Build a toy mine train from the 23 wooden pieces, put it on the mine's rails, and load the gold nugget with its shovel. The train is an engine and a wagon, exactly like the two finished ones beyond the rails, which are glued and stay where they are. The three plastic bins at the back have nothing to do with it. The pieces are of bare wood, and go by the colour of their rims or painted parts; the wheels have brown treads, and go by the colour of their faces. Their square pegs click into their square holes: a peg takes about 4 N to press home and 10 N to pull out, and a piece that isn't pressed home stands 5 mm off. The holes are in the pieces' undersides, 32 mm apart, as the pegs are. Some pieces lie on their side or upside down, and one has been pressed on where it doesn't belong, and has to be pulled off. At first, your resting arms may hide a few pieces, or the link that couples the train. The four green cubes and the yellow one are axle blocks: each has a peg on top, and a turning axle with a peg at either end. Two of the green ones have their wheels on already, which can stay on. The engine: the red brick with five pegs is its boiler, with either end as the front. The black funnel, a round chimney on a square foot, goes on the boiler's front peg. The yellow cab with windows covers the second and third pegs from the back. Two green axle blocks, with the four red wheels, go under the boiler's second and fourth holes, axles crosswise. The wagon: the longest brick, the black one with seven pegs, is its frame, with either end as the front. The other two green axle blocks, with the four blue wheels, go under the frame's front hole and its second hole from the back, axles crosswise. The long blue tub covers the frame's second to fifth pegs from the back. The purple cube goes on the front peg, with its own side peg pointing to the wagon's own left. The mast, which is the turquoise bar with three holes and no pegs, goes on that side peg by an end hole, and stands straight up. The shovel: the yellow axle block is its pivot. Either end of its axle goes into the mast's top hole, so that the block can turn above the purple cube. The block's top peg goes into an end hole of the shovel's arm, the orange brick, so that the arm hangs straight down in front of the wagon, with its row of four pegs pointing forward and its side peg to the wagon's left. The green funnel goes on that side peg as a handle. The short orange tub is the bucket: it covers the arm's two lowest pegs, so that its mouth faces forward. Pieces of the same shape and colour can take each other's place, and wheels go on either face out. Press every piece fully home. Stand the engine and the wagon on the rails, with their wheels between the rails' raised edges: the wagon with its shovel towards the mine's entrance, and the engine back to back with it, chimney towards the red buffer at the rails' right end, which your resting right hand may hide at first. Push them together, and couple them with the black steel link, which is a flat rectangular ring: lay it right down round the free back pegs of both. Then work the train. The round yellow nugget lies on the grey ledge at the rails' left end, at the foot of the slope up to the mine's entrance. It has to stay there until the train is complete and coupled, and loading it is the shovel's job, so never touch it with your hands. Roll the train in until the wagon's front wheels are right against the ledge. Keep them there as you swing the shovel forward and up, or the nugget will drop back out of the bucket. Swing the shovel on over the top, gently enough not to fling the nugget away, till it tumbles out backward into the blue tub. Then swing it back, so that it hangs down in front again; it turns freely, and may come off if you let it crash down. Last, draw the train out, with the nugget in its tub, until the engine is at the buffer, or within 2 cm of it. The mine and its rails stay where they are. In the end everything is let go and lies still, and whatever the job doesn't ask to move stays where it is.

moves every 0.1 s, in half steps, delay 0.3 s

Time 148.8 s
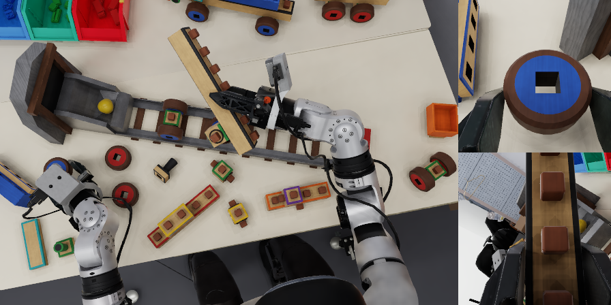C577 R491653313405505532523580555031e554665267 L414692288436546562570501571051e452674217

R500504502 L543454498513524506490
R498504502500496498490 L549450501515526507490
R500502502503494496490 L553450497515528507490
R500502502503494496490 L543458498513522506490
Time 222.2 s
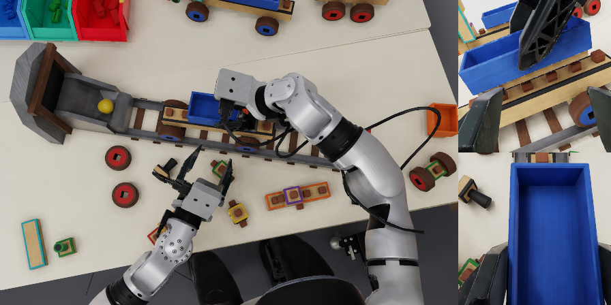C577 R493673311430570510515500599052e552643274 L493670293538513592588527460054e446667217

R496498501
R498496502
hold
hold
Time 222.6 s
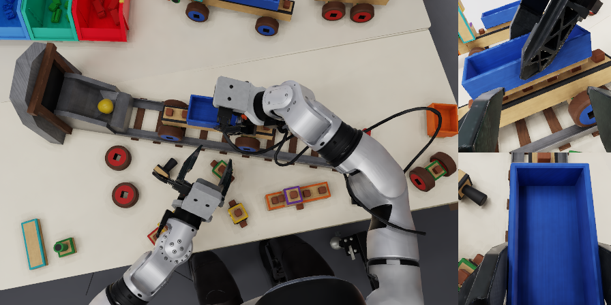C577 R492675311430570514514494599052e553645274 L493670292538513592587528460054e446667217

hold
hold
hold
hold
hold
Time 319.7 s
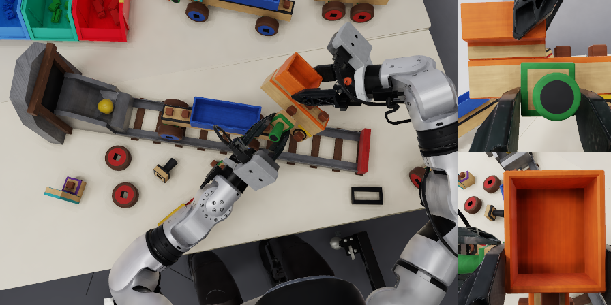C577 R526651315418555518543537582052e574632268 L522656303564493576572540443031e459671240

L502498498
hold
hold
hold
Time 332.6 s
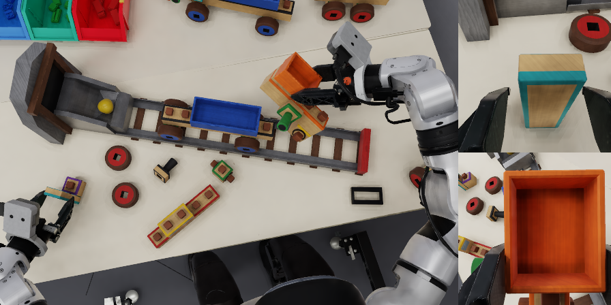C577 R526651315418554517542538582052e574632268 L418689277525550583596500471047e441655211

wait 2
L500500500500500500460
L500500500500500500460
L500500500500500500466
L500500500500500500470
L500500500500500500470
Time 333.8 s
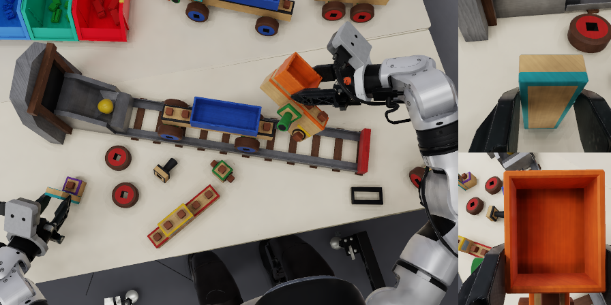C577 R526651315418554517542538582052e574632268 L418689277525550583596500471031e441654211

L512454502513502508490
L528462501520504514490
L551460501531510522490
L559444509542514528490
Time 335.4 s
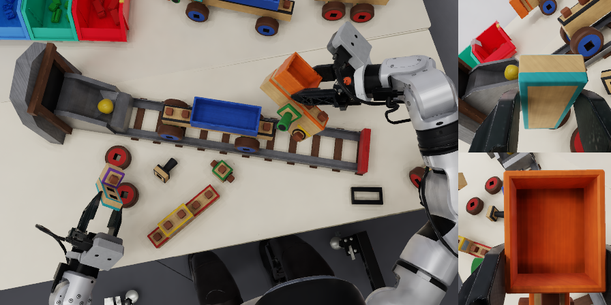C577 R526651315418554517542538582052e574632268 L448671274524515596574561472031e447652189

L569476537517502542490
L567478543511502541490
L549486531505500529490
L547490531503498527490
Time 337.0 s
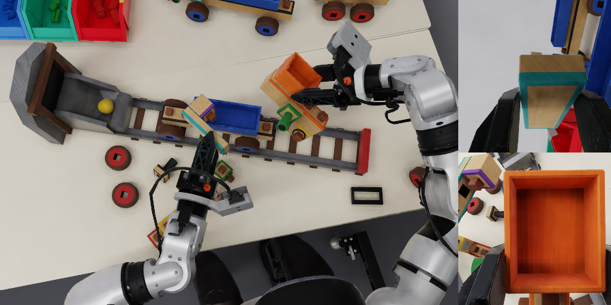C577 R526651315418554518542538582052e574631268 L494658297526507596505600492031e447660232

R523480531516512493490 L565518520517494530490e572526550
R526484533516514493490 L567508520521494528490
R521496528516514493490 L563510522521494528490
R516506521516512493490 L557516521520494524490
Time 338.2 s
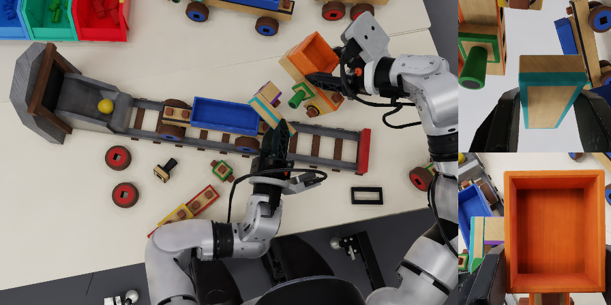C577 R533649323429557541559517579052e577631266 L522669306518500598464593507031e475669251

R492498497506502501490 L524496502508502503490e518514493
R494498497506502501490 L524492504509502504490
R494496497506500501490 L522486504510502502490
R496494499 L516488501508502501490
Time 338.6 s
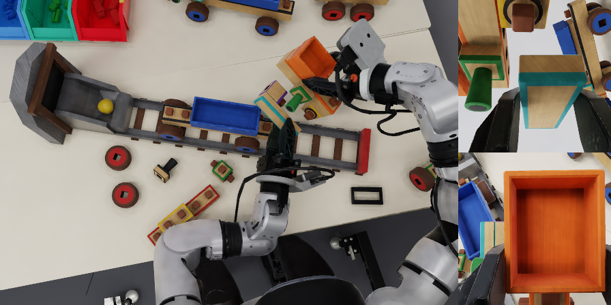C577 R532651322430557543560515579052e579632265 L525671307517499599460591507031e479671251

R498494502 L513486498506502499490
R498492502 L513486496506504499490
R498492502 L511484496506504499490
R498492502 L511484496507504497490
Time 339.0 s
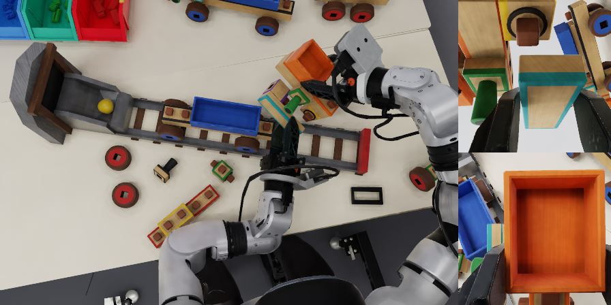C577 R531652321431557544561513579052e580633265 L526672308516498599458590509031e481672250

R498492502 L509488497
R498494500 L507490497
L504496499
hold
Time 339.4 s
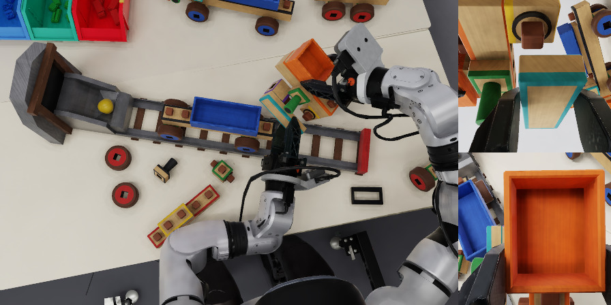C577 R531651322430556544561513579052e580633265 L527671308517496598458590511031e481672250

hold
hold
hold
R496502497502502502490
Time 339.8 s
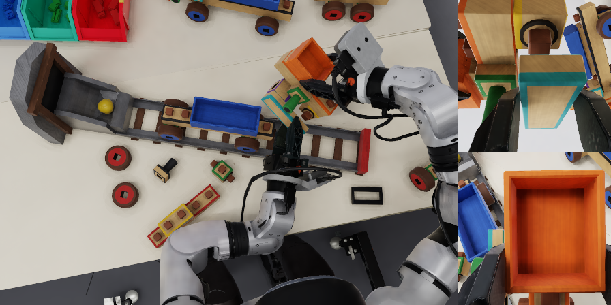C577 R531651321430556545560513579052e580633265 L528670308518495598459590512031e481672250

R493504493503504505490
R491500492
R488494490
R488492490
R490496488
R494498491
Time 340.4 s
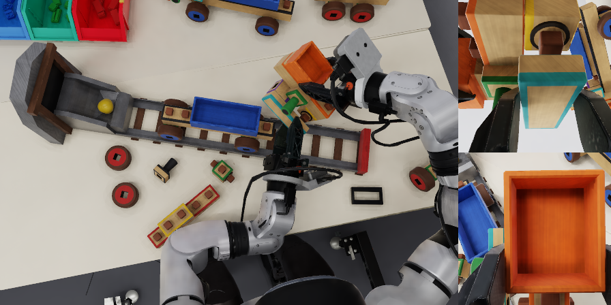C577 R531652321430554547562513578052e581635264 L528670308518494598459590512031e481672250

R495500493
R495500493
R497500495
hold
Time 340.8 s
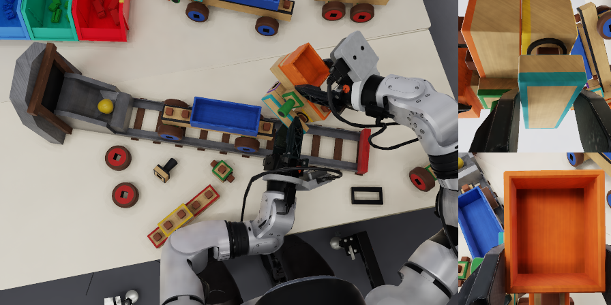C577 R529651319430553547561512578052e581635264 L528670308518495598459591512031e481672250

hold
hold
hold
hold
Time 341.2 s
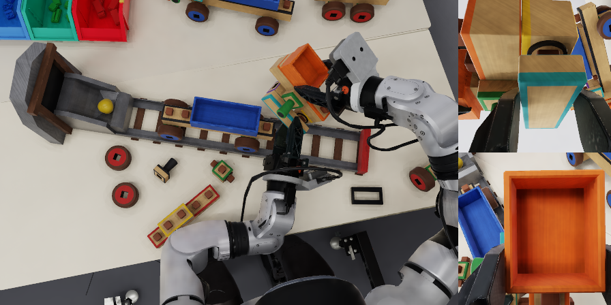C577 R529651319430553548562512578052e581635264 L528670308518495598459591512031e481672250

hold
hold
hold
hold
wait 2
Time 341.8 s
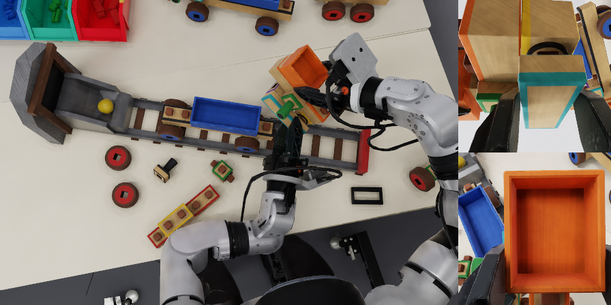C577 R528651318430554547561513578052e581635264 L528670308517495598459591512031e481672250

R493498495500498500490
R486498487498496502490 L502500498500502502490
R478496478495492503490 L504500499
R472496475495488507490 L508500499
R467496468492484509490 L511500498499504504490
R462494465492482511490 L511500498
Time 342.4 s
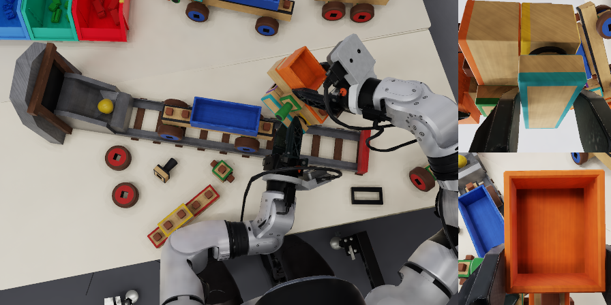C577 R528651318430554546561513578052e581635264 L527670308517495598459591512031e481672250

R467496470492484509490 L511500498
R471498470492484509490 L513502498
R471498470492484509490 L513502498499504504490
R471498470492484509490 L513500498499504504490
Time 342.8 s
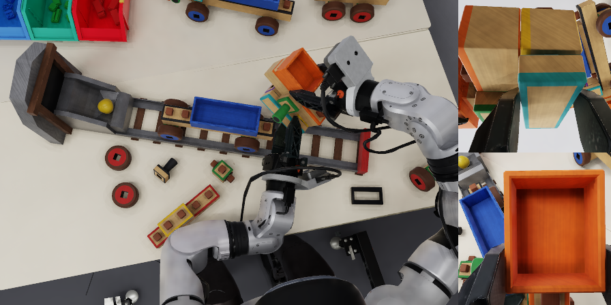C577 R527650317429554546561513578052e581635264 L527670308517495598460591512031e481672250

R478498478493488507490 L511500498
R483498481495490507490 L509500497
R488498486495492505490 L509500497500504502490
R492498488497494504490 L507500497
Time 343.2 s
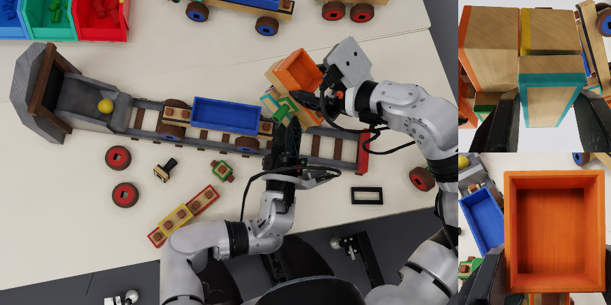C577 R526650317430554547561512578052e581635264 L527670308516495599460591511031e481672250

R495500493498496502490 L504498499500502502490
R498500498498498502490 L502498498
R502500500500500500490 L502498500500500500490
hold
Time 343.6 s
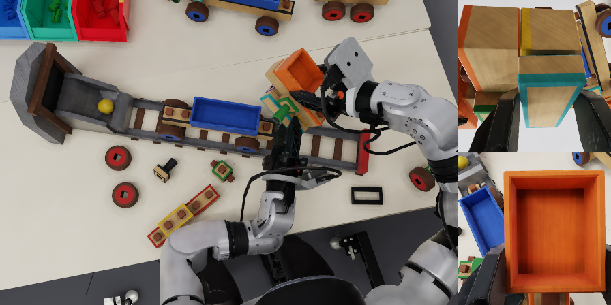C577 R527650317430554547561512578052e582635263 L527670308517495598460591511031e481672250

hold
hold
hold
R498500498500498500514
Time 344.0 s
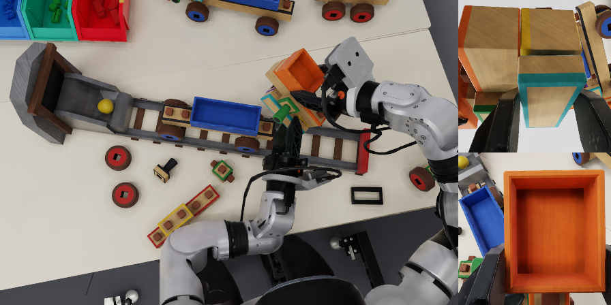C577 R527650317430554547561513578052e582635263 L527670308517495598460591511031e481672250

R498500498500498500513
R498500500500500500511
R504506501
R504506501
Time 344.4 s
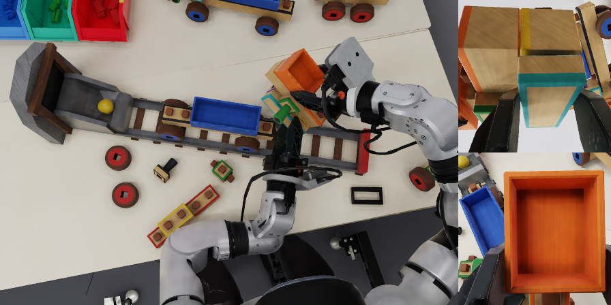C577 R527650316429553546561513578057e582635263 L528670308518496598459591511031e481672250

R502504498
R502504500
R514496492
R525488486
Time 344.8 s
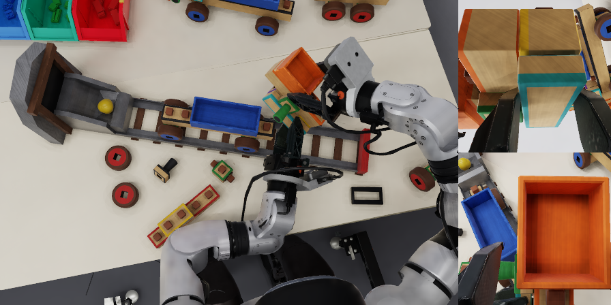C577 R526650316429553547561512579064e582635263 L528670308518496598459591511031e482672250

R541472473
R551462467
R537472474 L483488503497498491490
R513488486 L466476508495496483490
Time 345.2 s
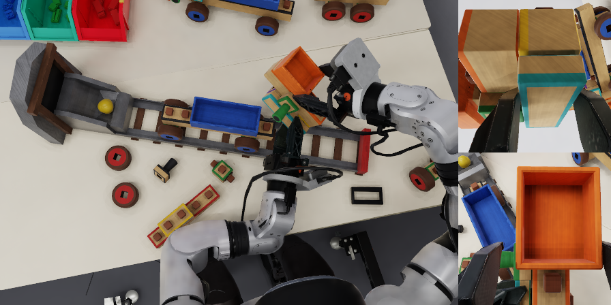C577 R529648315430553547561512578064e583634262 L528670308517496598459591511031e481672250

R499498496 L447462511489494470490
L439454513484492463490
L458464509489496470490
L458464509487496469490
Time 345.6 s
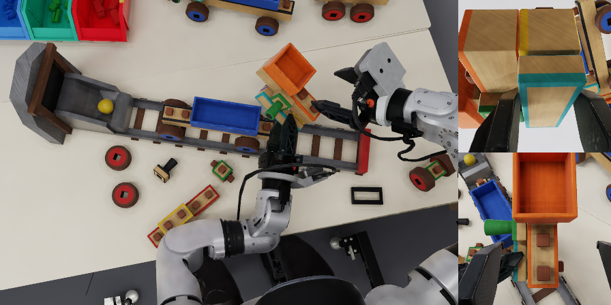C577 R535644311429553547561512578064e587631258 L524668309515497599464593509031e479671251

L452462509486494465490
L435458513483492458490
L433456512484492456490
L435458511485492457490
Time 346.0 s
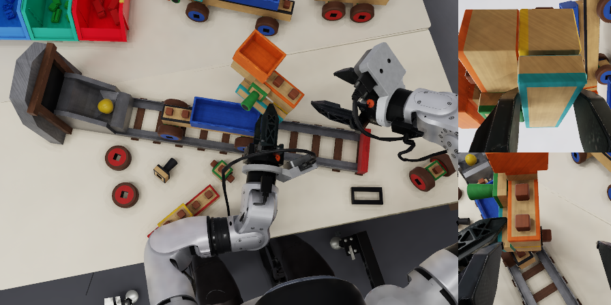C577 R535644311429553546561513579064e587631258 L515662311511502599481598500031e473669251

L437464509484492456490
L437468509484492456490
L435470509483492458490
L438474507483492458490
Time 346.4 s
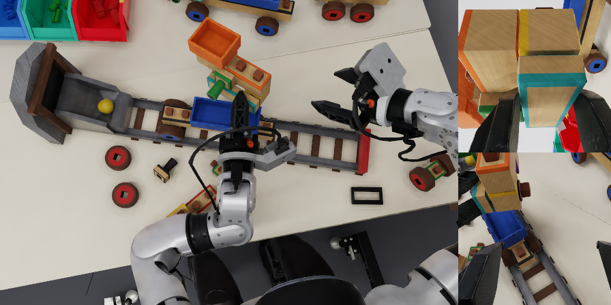C577 R535644311429553546561513579064e587631257 L503655313506509599506599491031e468666251

L442476506483492458490
L444480504483492458490
L444482504485492459490
L448486505485492459490
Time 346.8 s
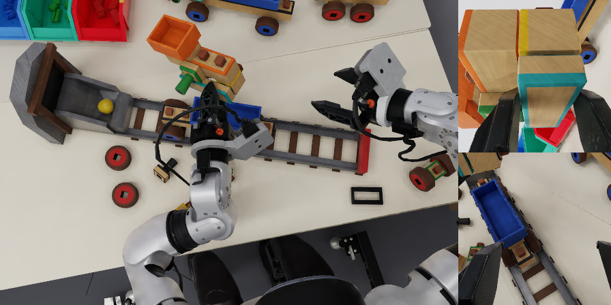C577 R535644311429553546561513578064e587631257 L492650315503518598531593482031e465665250

L449490503485492459490
L453496502483492458490
L455498500485492461490
R478504496502490498500 L460502499485492461490
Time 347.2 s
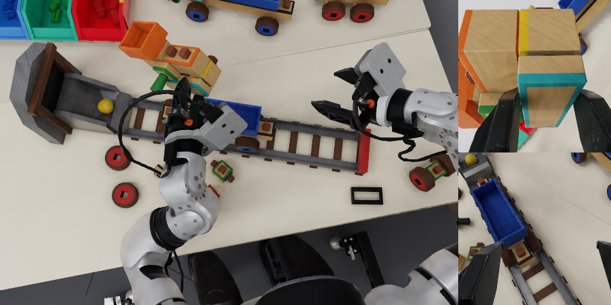C577 R535644311429553546561513578064e587631258 L483647316503527596555580476031e464664250

R456506494507482497500 L462508497483492460490
R434512496511476498500 L468510496484492465490
R421516498513474496500 L474512497486494467490e508502503
R425518501513476496500 L480512496489496474490e508504503
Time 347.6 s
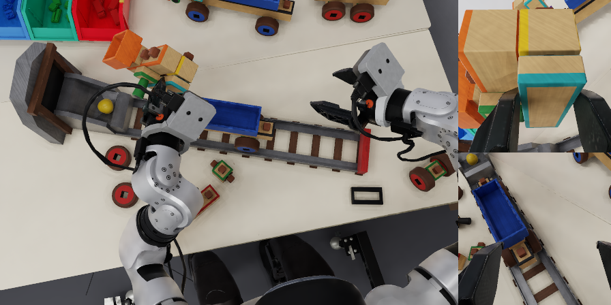C577 R533644311428553545559512580064e586632258 L475648316504535594574561474031e463662251

R426518505513478496500 L480512496490494476490
R426522507511478496500 L479516494490494478490
R425522509511478496500 L485520495490496476490
R429522511511482496500 L489524494491498474490
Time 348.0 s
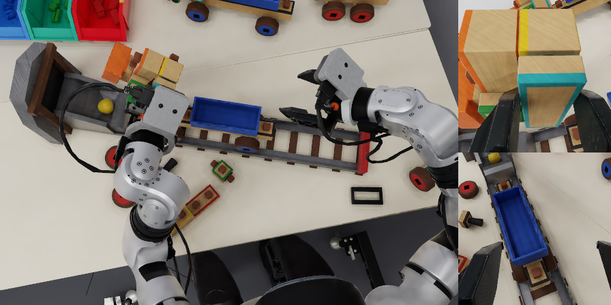C577 R520647310423552537546506588064e581634264 L471650315508542591587542473031e464662252

R428524513511482496500 L495530493489498474490
R429522511511482498500 L495530493488498475490
R432522514511482496500 L499532492488498475490
R439518511511484496500 L501530492490500478490
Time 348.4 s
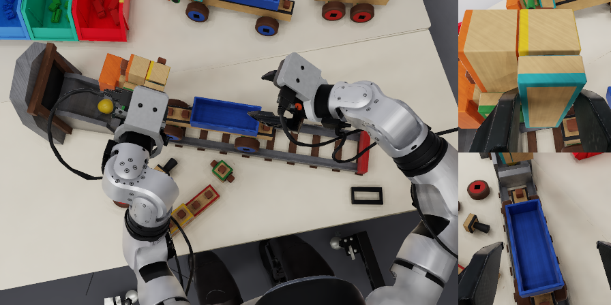C577 R507652311419551529534501594064e573636269 L467653314509545589593527476031e464663251

R445514510511484496500 L503528492491502480490
R456512508511488498500 L503522494493502484490
R468506506508490499500 L505516497496504491490
R473502503506492499500 L507514497495504493490
